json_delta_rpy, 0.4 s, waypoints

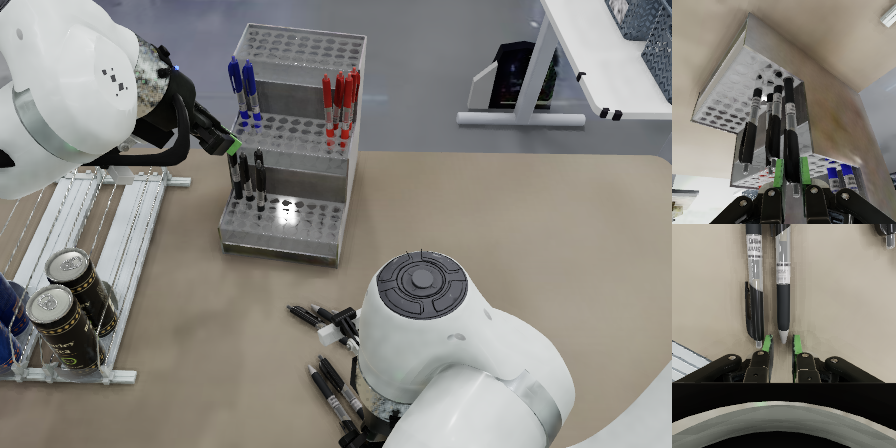R 257 -75 15, -1 0 -100, 57 -82 0, 18. L 616 140 175, 33 -48 -81, 82 58 -1, 15. Camera 8 5 719, 65 -2 -76, 0 -100 2

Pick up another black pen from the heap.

{"right": {"position": {"x": 22.6, "y": 16.4, "z": -0.8}, "rotation": {"roll": -0.1, "pitch": -0.2, "yaw": 0.0}, "grip": 0.19}, "left": {"position": {"x": -0.4, "y": 0.2, "z": 0.0}, "rotation": {"roll": 0.0, "pitch": 0.0, "yaw": -0.1}, "grip": 0.00}}
